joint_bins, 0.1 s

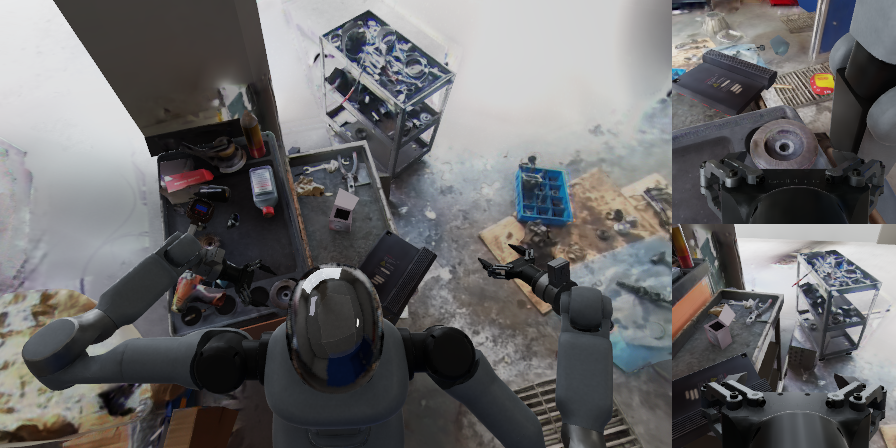R joints -143 47 110 121 54 -31 -49, 304 -460 168, 74 32 -59, 38 -92 -2, 102. L joints 126 -2 -64 -115 -42 -2 65, 248 185 48, -18 -76 -63, -98 18 6, 102. Camera -127 -1 1198, 46 -1 -89, -3 -100 -1

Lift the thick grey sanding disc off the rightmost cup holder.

128 128 128 128 128 128 128 255 133 136 132 129 126 123 118 255
